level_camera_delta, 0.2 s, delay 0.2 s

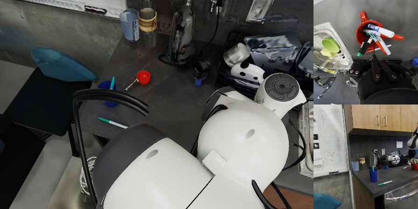R 362 722 370, 28 92 27, -85 11 51, 4. Camera 836, -2 86 50, 100 2 0

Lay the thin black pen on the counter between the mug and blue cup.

R511462524500500500496
